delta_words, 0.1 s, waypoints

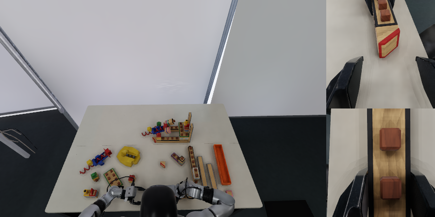R 40 1000 238, -51 86 -4, -8 0 100, 31. L -101 979 233, 93 38 -1, -3 4 -100, 55. Camera 1015, 0 74 67, 100 0 0

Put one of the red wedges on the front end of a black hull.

R right 2 down 3 near 1 tipnear 1 cw 1 tipright 1 close 13 L left 59 up 44 away 68 tipaway 2 cw 6 tipleft 30 open 1
